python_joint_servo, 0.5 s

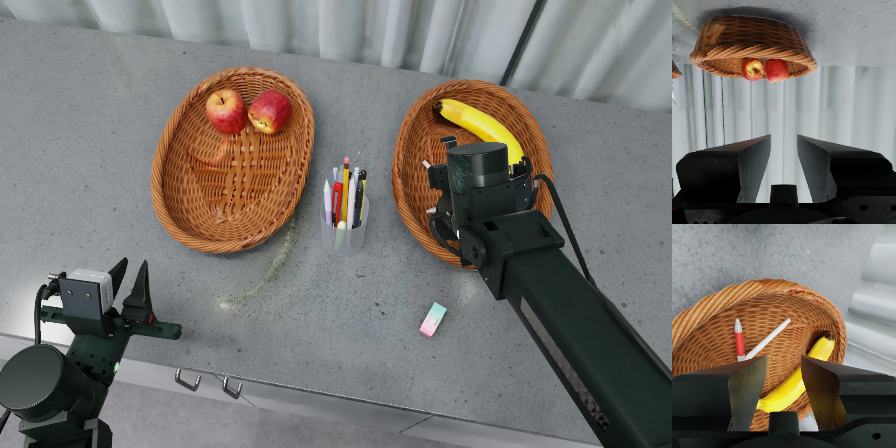R joints 19 104 76 -20 6 89, 466 -96 136, 66 13 -74, 69 28 66, 28. L joints 20 38 8 18 20 5, 284 292 159, 98 0 -19, 0 100 -1, 25. Camera 93 10 775, 42 5 -90, 14 -99 1
right.servo_j([0.334, 1.814, 1.329, -0.348, 0.098, 1.546])
right.gripper.move(0.028)
left.servo_j([0.348, 0.662, 0.136, 0.318, 0.341, 0.087])
left.gripper.move(0.025)

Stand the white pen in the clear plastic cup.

right.servo_j([0.253, 1.973, 1.629, -0.702, 0.045, 1.850])
